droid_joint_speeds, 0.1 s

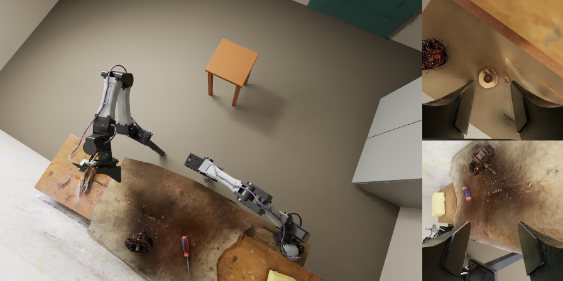R joints 18 39 34 -19 -8 51, 243 -94 280, 80 42 -42, -4 -67 -74, 69. L joints 82 151 109 -9 36 34, 171 804 19, 65 42 -63, 55 -83 2, 53. Camera 99 328 1278, -21 -11 -97, -45 89 0

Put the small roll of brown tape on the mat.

[0.00, 0.00, 0.00, 0.00, 0.00, 0.00, 0.20, 0.00, 0.00, 0.02, -0.01, -0.02, -0.01, 0.38]
